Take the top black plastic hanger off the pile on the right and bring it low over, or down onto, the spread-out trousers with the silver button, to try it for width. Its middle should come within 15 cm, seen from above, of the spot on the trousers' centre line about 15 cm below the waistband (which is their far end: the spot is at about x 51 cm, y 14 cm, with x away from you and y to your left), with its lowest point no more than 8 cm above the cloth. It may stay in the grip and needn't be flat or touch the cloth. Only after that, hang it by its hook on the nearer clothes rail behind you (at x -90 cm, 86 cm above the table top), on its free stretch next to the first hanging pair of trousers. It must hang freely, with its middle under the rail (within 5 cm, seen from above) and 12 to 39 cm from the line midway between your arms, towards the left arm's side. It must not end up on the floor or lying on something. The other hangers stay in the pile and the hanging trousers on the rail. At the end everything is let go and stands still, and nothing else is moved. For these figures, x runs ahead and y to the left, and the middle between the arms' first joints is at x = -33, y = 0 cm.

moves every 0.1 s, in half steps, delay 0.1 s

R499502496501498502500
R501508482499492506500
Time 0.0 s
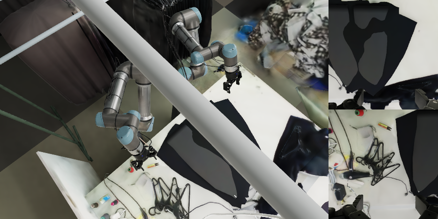C569 R479785269533587463576499565088 L615787390533588466574498567088

R501520462500484513500
R506534435497474520500
R512554409496462528500
R521576382496450535500
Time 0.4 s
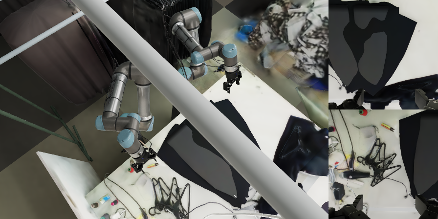C569 R479787265531588465572502569088 L615787390533588466574498567088

R534600359497438542500
R554628342497428550500
R574658332496420555500
R597688330496412561500
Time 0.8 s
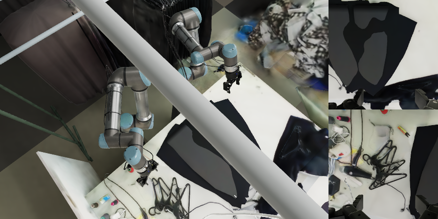C569 R483798249524592470552513584088 L615787390533588466574498567088

R583654370496430548500
R600676377497424550500
R618700387497420552500
R597664412498436541500
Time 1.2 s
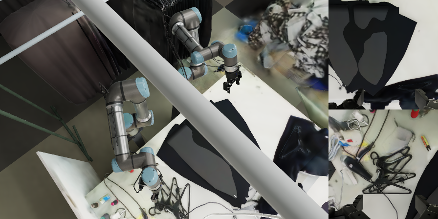C569 R493818232512596475518523596088 L615787390533588466574498567088

R616696418498426547500
R633726430497420550500
R610684450498434541500
R626716461498426547500
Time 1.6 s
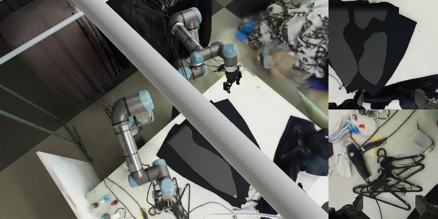C569 R507842221500597476484524596088 L615787390533588466574498567088

R633738478497422550500
R606692488497438540500
R615716504498432544500
R616726521499430546500
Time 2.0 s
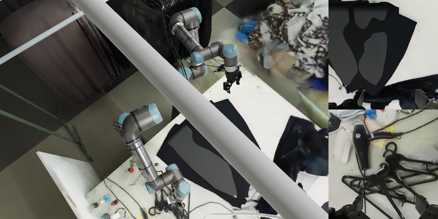C569 R521867217490596474452519586088 L615787390533588466574498567088

R590680520499444536500
R591694534499440538500
R584694545499442538500
R580696553499440538500
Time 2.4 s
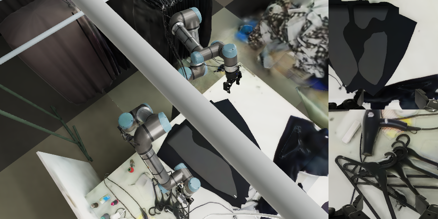C569 R533891220481593470430509571088 L615787390533588466574498567088

R570686557498444537500
R556658555498452531500
R541618544500464523500
R526576531499478516500
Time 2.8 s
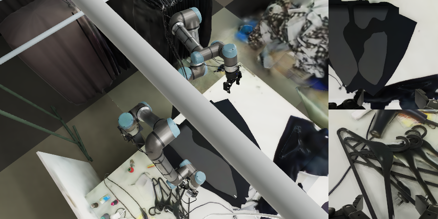C569 R542913226475590464415498552088 L615787390533588466574498567088

R513544518500488510500
R507522510499494506500
R505512504
R503506500
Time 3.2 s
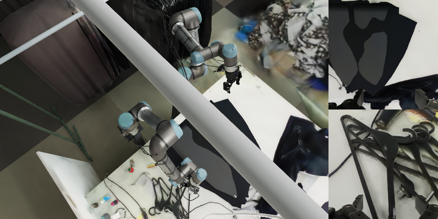C569 R544920229473589462412493546088 L615787390533588466574498567088

hold
hold
hold
hold
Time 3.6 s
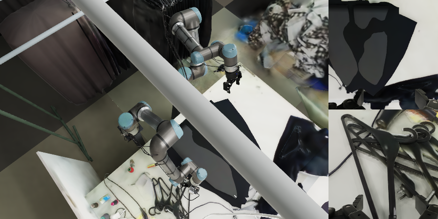C569 R544921229473588462411493546088 L615787390533588466574498567088

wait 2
R494508499500500500460
R488516497500500500460
R484524495500500500460
R481526494
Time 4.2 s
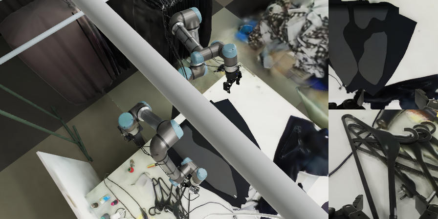C569 R544922229473588461411493546078 L615787390533588466574498567088

R481526494501500502460
R482526493501500502471
R485526494501500502486
R487524492501500502486
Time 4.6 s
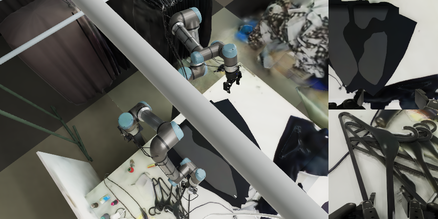C569 R542925228473588461411493546042 L615787390533588466574498567088

R487522492501500502491
R490520493
R490518493
R492516493
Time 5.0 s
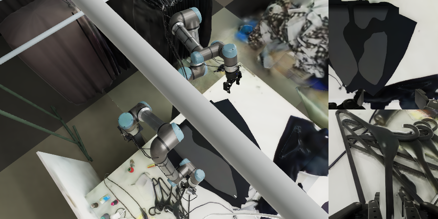C569 R541927227472588462411492545033 L615787390533588466574498567088

R492514493
R492512493
R492512493
R495512494
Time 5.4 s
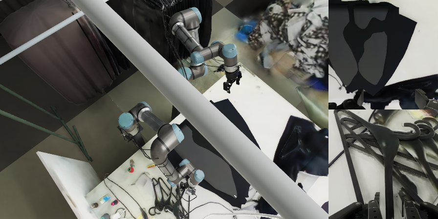C569 R540929226472588462411492545033 L615787390533588466574498567088

R495510494
R496508495
R496508495
R496508495
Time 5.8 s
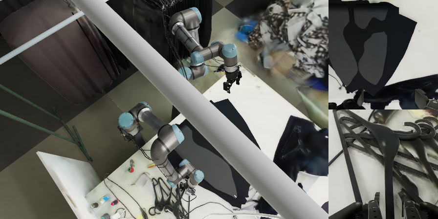C569 R540930226472588462411492545033 L615787390533588466574498567088

R495508496
R495508496
R495508496
R496508495
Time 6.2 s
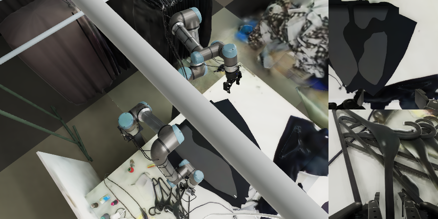C569 R539931226472588462411492545033 L615787390533588466574498567088

R496508495
R496508495
R496508495
R498506497
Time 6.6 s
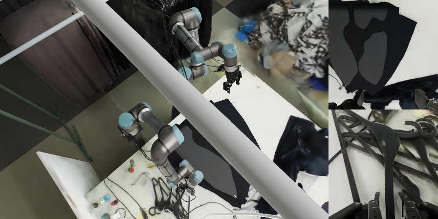C569 R539932225472588462411492545033 L615787390533588466574498567088

R498504497
R499502498500500500467
R499502498500500500467
R497502500500500500467
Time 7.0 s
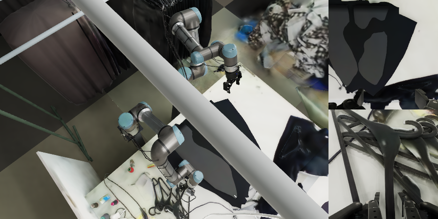C569 R539932225472588462411492545033 L615787390533588466574498567088

hold
R498500501500500500477
R498500501500500500485
R498500501500500500485
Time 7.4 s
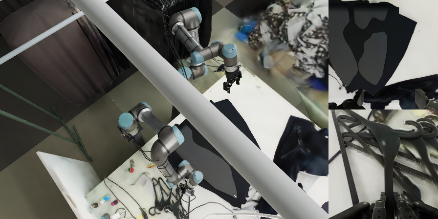C569 R539932225472588462411492545015 L615787390533588466574498567088

R498500501500500500485
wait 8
R502490499
R502480499
R506462501500496500490
R508446501500492500490
R522438506500480500490
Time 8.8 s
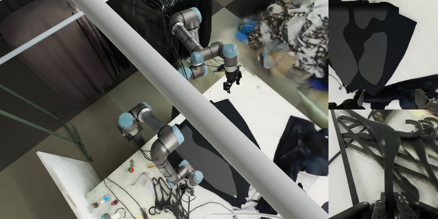C569 R539931225472588462411492545015 L615787390533588466574498567088

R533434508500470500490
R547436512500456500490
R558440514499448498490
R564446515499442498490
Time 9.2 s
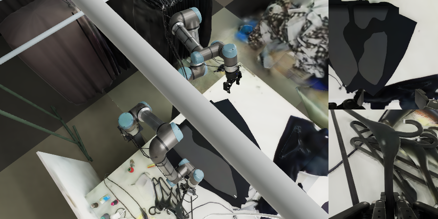C569 R542923226477588459407491535015 L615787390533588466574498567088

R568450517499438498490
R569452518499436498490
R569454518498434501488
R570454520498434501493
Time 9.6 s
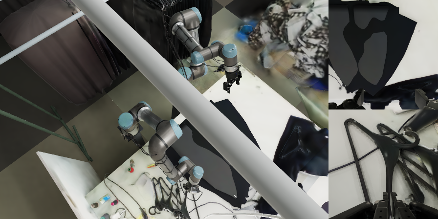C569 R549917227488588455401492511005 L615787390533588466574498567088

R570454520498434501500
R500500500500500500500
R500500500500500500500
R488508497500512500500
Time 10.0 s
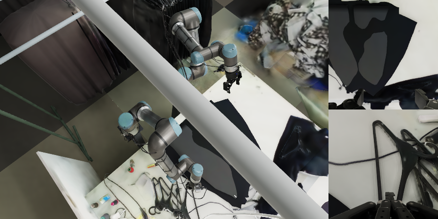C569 R556913229498588453401492490000 L615787390533588466574498567088

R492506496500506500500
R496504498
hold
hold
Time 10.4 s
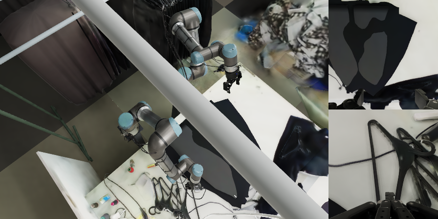C569 R554914229496588453401492493000 L615787390533588466574498567088

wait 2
R492506509501512504533
R483506518503522508533
R476514518504532512533
R475518516505536514533
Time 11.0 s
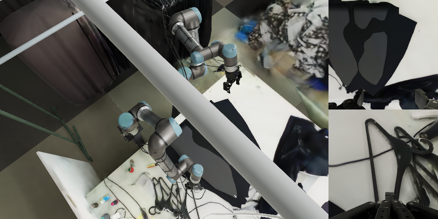C569 R553915230492589454401490499010 L615787390533588466574498567088

R478526507505536514523
R480532500505532514508
R482536493506530511500
R487532492504522509500
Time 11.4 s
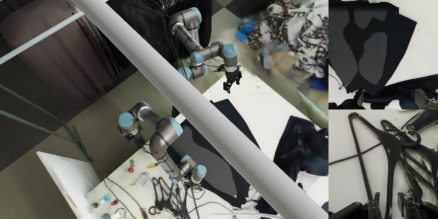C569 R550917231482589458402485511033 L615787390533588466574498567088

R487534490502516506500
R488536487501510504500
R488538484500506503500
R487538482
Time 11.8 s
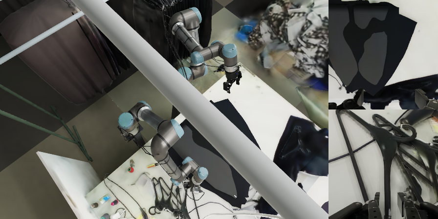C569 R549922230476589461403482518033 L615787390533588466574498567088

R491528484
R491526484
R492526486
R492526486
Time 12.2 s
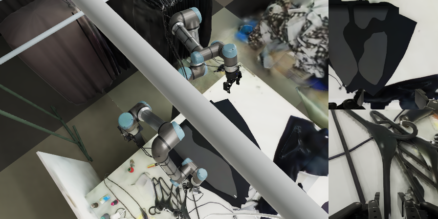C569 R547926228475589461404481519033 L615787390533588466574498567088

R492526486
R495524486
R495522486
R496518488
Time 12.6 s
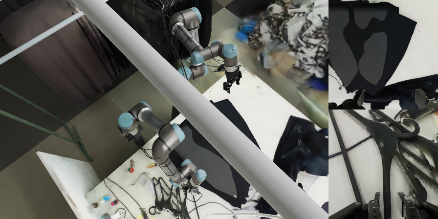C569 R546929227475589461404481519033 L615787390533588466574498567088

R496516491
R496514491
R497514492
R497512492
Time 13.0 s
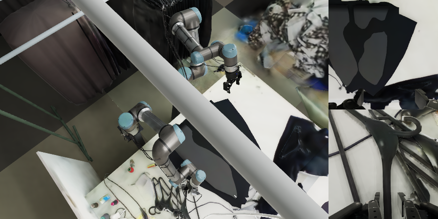C569 R545932226475589461404481519033 L615787390533588466574498567088

R497512492
R500510493
R500510493
R500508493
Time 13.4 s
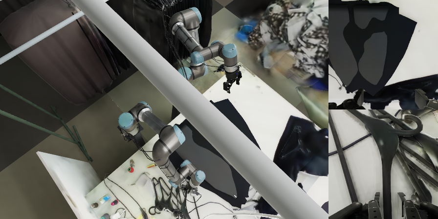C569 R545933225475589461404481519033 L615787390533588466574498567088

R499506496
R499506496
R499506496
R499506496
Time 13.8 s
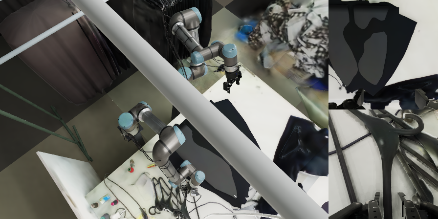C569 R545934224475589461404481519033 L615787390533588466574498567088

R499506496
R499506496
R499506496
R501506494
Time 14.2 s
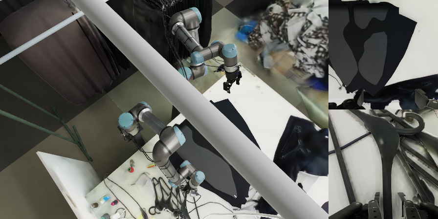C569 R544935224475589461404481519033 L615787390533588466574498567088

R501506494
R501504494
R499504496
R499504496
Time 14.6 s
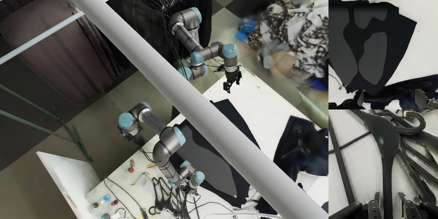C569 R544936224475589461404481519033 L615787390533588466574498567088

hold
R500500497500502500467
R500500497500502500467
R502498499500502500467
